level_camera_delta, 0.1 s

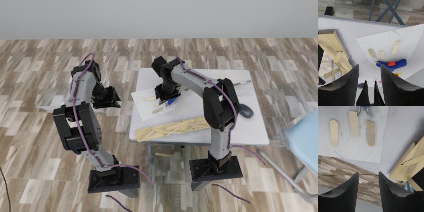R -14 743 491, -8 99 13, 42 15 -90, 31. L -217 713 456, 14 99 7, -14 -5 99, 34. Camera 863, -2 85 52, 100 3 0

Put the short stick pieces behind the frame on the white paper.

R504491496501499501501 L500500500500500500501
